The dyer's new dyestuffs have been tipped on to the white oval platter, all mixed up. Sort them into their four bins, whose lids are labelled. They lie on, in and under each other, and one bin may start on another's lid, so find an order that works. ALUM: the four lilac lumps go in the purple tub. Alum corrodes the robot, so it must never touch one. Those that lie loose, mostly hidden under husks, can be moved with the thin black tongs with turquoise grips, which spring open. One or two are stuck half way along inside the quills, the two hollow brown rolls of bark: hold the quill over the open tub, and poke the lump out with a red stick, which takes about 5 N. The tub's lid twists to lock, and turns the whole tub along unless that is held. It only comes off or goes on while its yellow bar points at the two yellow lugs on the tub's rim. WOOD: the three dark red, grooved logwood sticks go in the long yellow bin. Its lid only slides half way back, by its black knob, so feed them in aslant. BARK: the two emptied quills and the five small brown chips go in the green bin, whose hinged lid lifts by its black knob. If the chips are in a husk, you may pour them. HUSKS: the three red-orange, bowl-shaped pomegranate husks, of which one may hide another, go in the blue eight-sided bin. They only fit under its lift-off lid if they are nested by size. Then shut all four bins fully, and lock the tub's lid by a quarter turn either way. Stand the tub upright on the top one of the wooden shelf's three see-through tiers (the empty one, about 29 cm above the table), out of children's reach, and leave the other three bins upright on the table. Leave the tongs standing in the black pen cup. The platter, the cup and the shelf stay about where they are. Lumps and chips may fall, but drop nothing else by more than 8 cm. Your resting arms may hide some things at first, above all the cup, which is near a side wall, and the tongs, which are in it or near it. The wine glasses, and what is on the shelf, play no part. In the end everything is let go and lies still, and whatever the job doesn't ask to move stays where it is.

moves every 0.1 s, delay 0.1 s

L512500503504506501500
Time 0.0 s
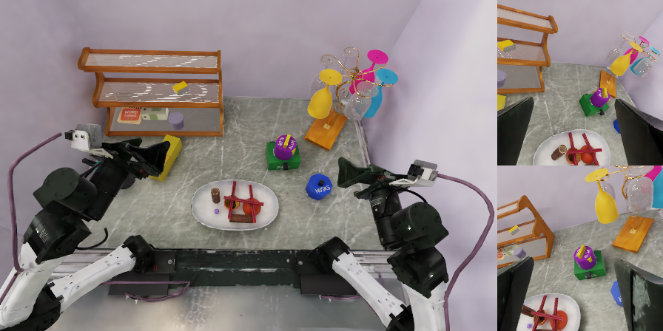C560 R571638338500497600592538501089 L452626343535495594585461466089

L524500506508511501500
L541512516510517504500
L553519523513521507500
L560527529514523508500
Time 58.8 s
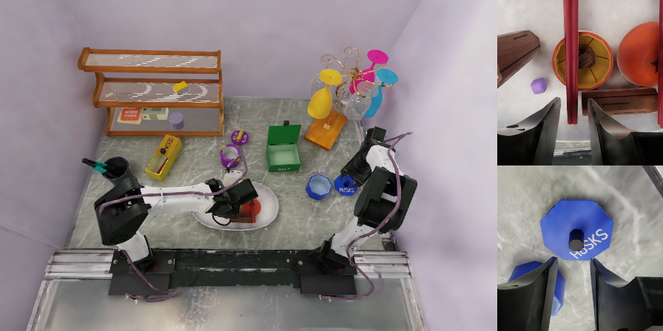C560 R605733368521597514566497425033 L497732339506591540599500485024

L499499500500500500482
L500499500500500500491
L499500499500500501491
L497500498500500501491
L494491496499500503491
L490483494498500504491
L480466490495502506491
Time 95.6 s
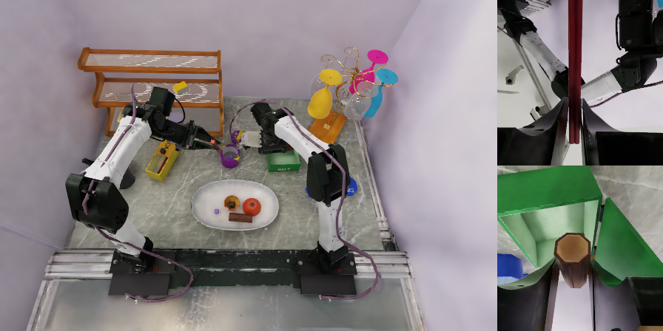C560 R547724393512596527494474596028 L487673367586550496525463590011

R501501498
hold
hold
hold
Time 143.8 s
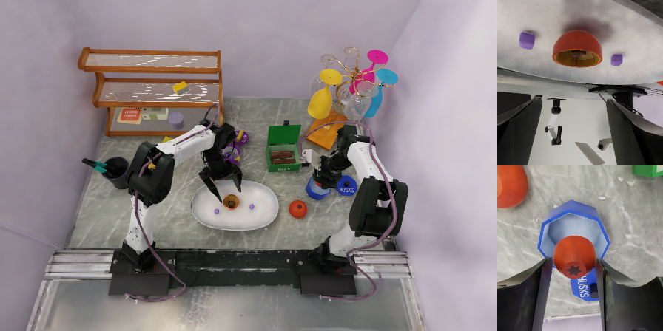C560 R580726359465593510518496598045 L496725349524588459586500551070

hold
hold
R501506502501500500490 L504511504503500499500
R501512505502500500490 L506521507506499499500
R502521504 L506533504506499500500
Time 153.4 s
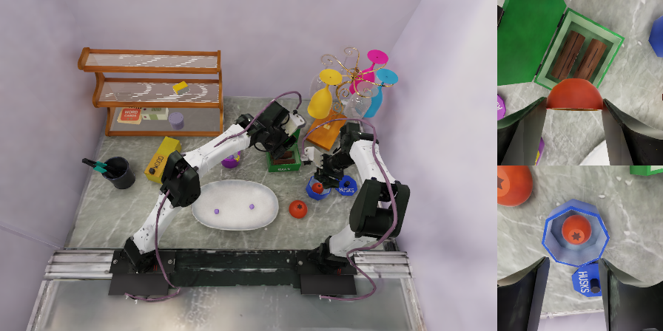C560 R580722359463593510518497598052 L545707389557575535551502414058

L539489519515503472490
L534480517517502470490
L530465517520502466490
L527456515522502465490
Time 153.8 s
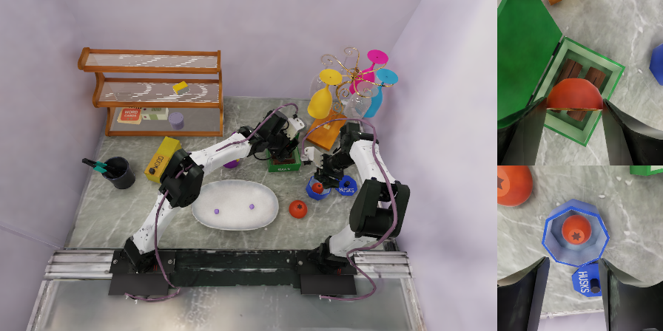C560 R580722359463593510518497598052 L552714392567562540551501414058

L520459512520502467490
L514466509518502470490
L508474506516502474490
L504477504514502477490
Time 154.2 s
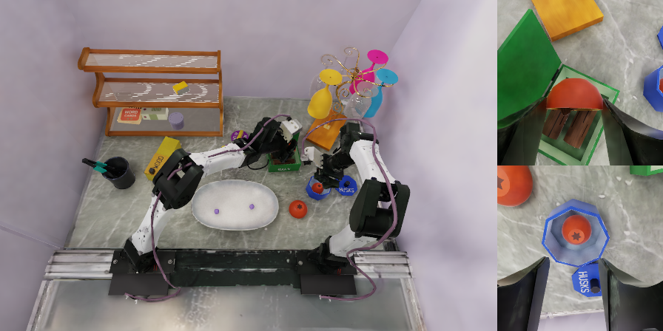C560 R580722359463593510518497598052 L555711393579540546550500414058

L502476502513502479490
L501473501513502480490
L500475500513502480490
L499479499513502481490
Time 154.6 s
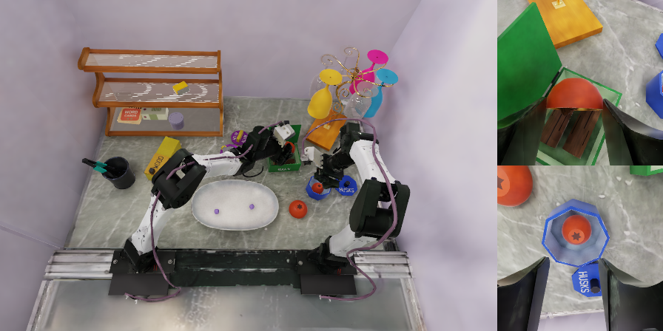C560 R580722359463593510518497598052 L554712393583527549551500414058

L499481498512502481490
L498484497512502481490
L497487497512502481490
L496492496511501482490
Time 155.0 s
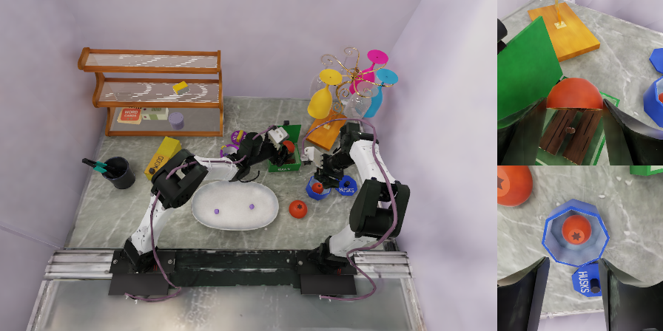C560 R580722359463593510518497598052 L552708392586508550550500414058

L495496496510501483490
L494501495510501484490
L493501494510501484490
L492498494510501483490
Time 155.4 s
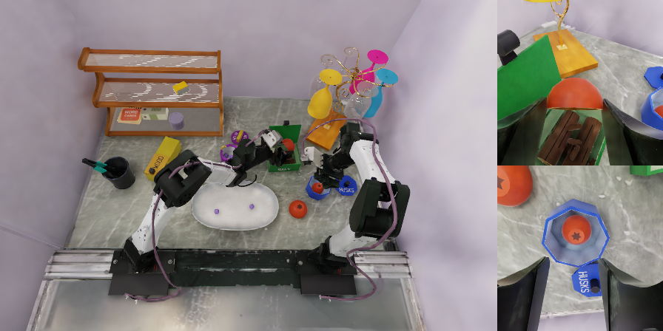C560 R580722359463593510518497598052 L551705391586494551551500414058

L491494494510501483490
L491490494510501483490
L492489495509501485490
L493490496508501487490
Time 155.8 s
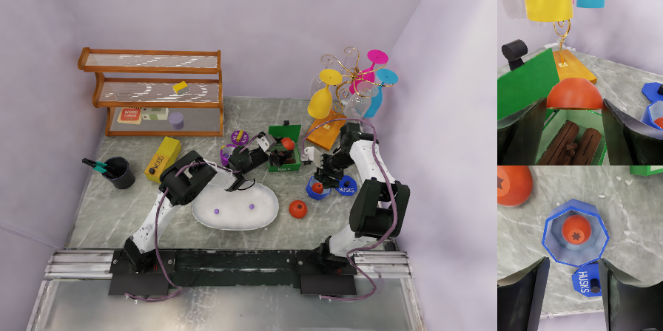C560 R580722359463593510518497598052 L550702391584478550551500414058

L495496497505500491490
L497502498504500495490
L498506499502500498490
L498509499502500500490
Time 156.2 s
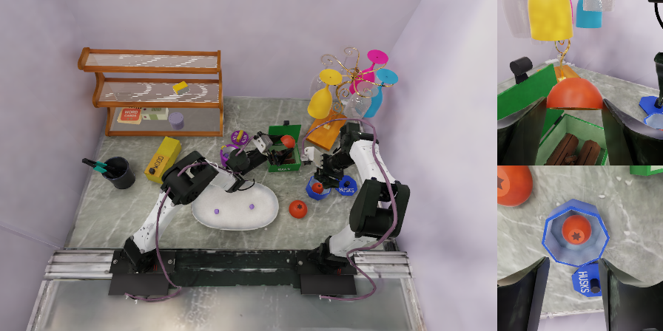C560 R580722359463593510518497598052 L549698390582469549551500414058

L498510499
L498510499
L498510499
L498510500
L499509500
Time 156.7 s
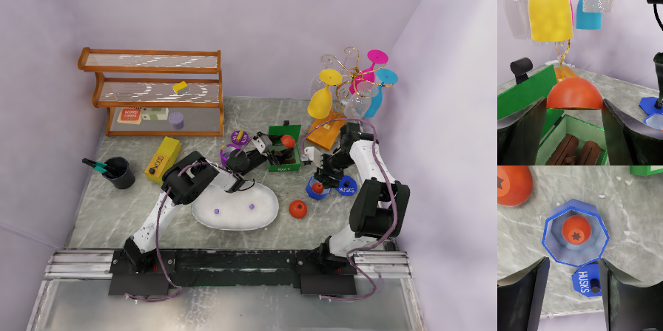C560 R580722359463593510518497598052 L548699390582468548551500414058

L499505500
hold
L500498499
hold
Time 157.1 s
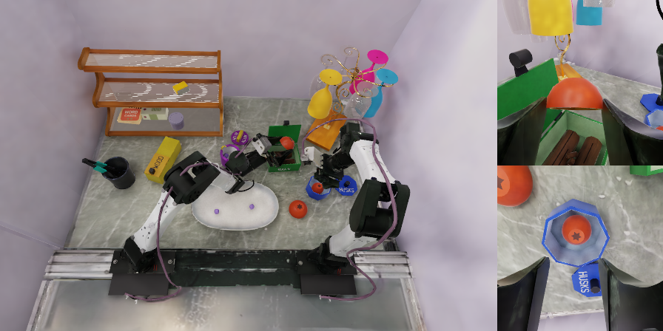C560 R580722359463593510518497598052 L548700390582468548551500414058

hold
hold
R485490492496511508521 L497516497493501513490
R470479484492521517521 L495531495487501524490
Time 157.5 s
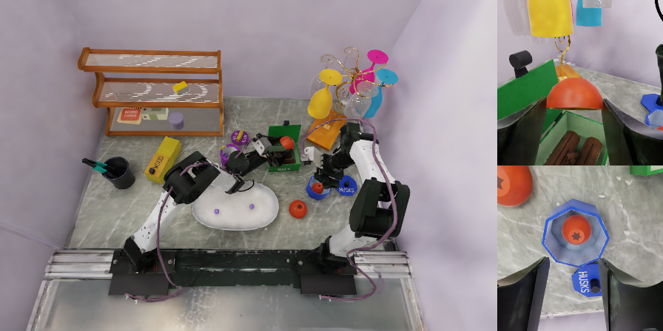C560 R580722359463592510519497598055 L548701390582469548551501414058

R451459477489534529515 L485519488486504532490
R436443471486542537500 L477489482489507532490
R426432487483544546500 L457463472503511524490
R422428504481542552500 L442456463515515516490
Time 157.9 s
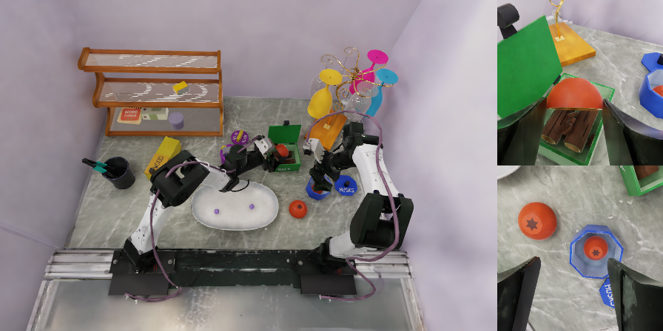C560 R567711355447583519545508589073 L544706387588497547547505412058

R421440524472534555500 L429476457517515514490
R421449540467526555500 L427494457515515514490
R422463549466515549500 L445498467510510510490
R423475553466507543500 L464493477507506506490
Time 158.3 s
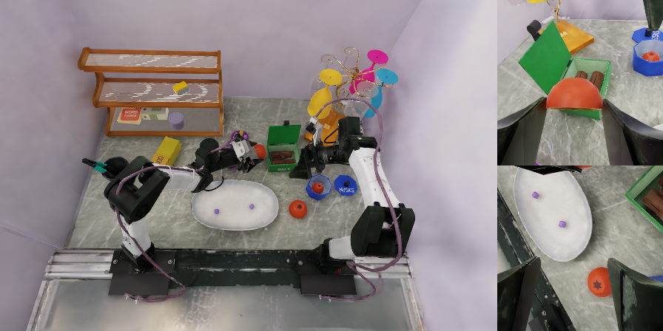C560 R543696358421556524557553563073 L521698377592503538537523410058

R432485549472501534500 L486492487504504502490
R441489544478498526500 L496497491
R466494531488500515500 L501498496499501500490
R486498520496501507500 L504496499498499499490
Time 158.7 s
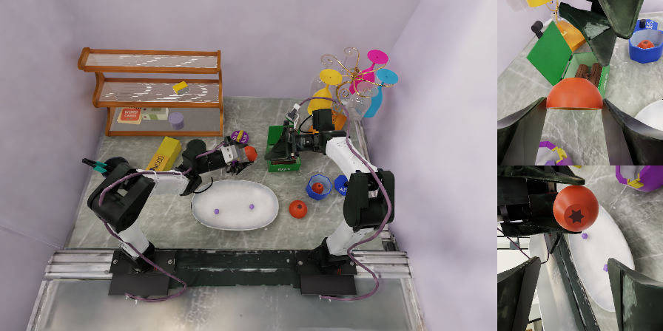C560 R523695370407536512538585537073 L516696373594503535533529410058

R498497512501502503500 L503496499
R500497508502501501500 L503496499
R501498507 L502496501
R501498506 L502496501
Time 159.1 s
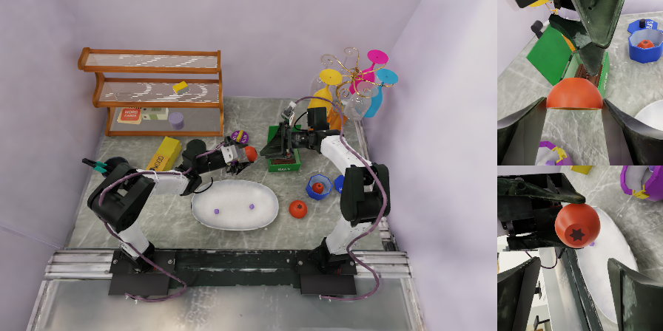C560 R520695373406533511535587534073 L516696373594503535533529410058

R501498506 L502496501
R501498506 L502496500
R501498506 L502496500
R500498506 L502496500
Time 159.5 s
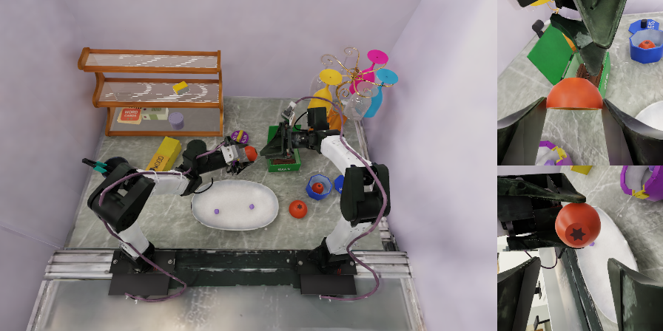C560 R521695373406533511535587534073 L516696373593503536534528410058

R500498505 L501496500
R500499503 L501495500
L500495500
L500495500
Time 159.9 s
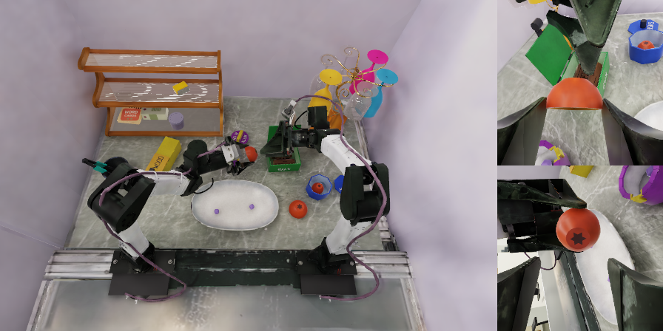C560 R521695374406533512535587535073 L516696373593503537534527410058

L500496500
L500497500
hold
hold
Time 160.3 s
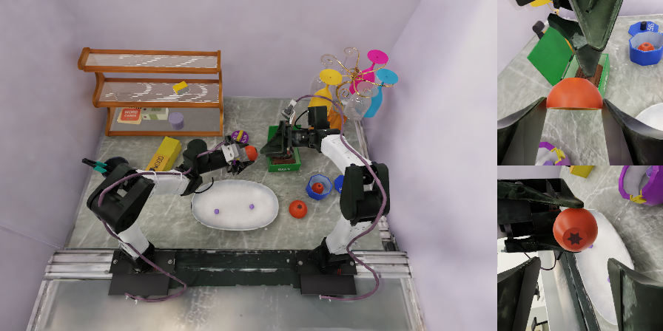C560 R521695374406533512535587535073 L516695373593503537535527410058

hold
R491504503500501500500
R483508507500503499500
R474513506
R469520502498502497500
